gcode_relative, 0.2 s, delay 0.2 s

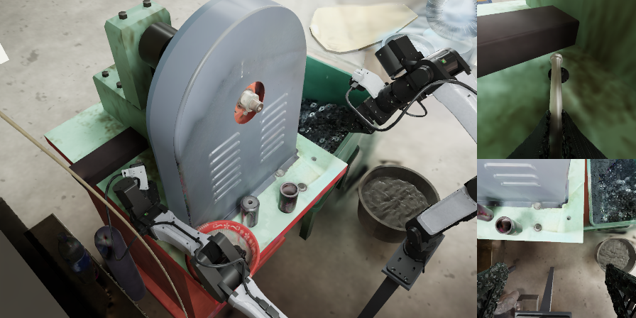R 275 -263 303, 46 1 -89, 1 -100 -1, 94. L 723 146 21, 75 -50 -43, -54 -84 3, 12. Camera 24 464 1006, 43 -46 -78, -73 -68 0

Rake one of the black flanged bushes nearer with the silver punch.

T2 G91 G1 X-0.1 Y-0.3 Z-0.2 A0.0 B0.0 C0.0 S0.0
